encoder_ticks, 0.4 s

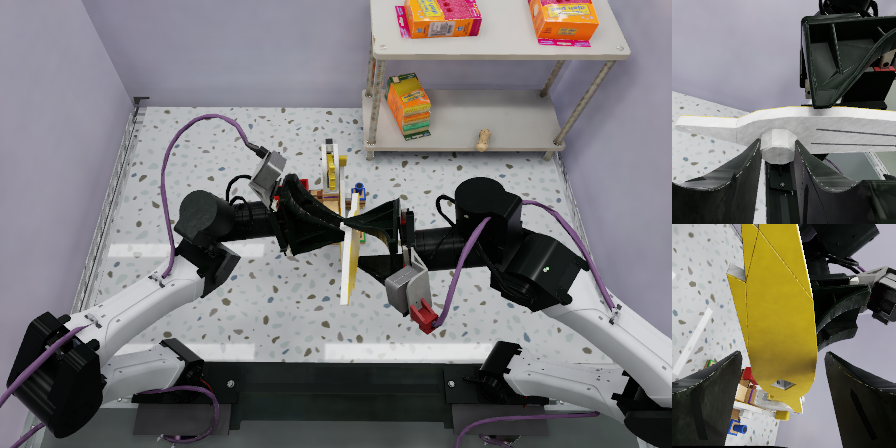R joints 53 55 67 -30 -36 -73, 135 -15 368, 1 97 -24, 46 21 86, 67. L joints -35 65 39 50 53 -43, 169 5 347, 0 -97 24, -91 10 40, 27. Camera -170 15 961, 49 0 -87, 0 -100 1
2651,2668,2809,1712,1636,1215,67,1647,2791,2492,2612,2648,1560,27

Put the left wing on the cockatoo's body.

2584,2634,2821,1646,1575,1189,68,1647,2791,2492,2612,2648,1560,0
